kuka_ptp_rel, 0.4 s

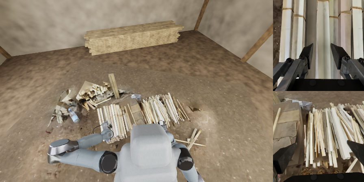R joints -90 66 22 116 22 -27 10, 424 -209 245, 81 12 -57, 14 -99 -1, 101. L joints 146 11 -66 -123 -108 -13 -49, 409 377 289, 61 19 -77, 29 -96 -1, 36. Camera -67 44 1472, 63 -2 -78, -7 -100 -3

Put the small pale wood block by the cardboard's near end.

L: PTP_REL {A1 -2.83, A2 -2.69, A3 -0.12, A4 -1.76, A5 0.06, A6 3.38, A7 -0.89}
L: GRIP(37.7)
